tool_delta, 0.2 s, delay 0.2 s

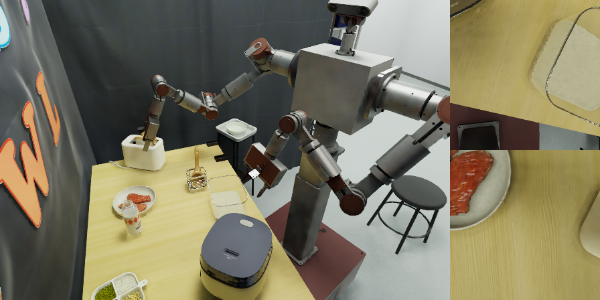R -395 737 1130, -38 92 -10, -26 0 97, 84. L 107 716 798, -35 94 3, -61 -25 75, 84. Base. Camera 1010, 0 56 83, 100 0 0

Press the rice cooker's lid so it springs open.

R500500500500500500500 L500500500500500500500 B518507509
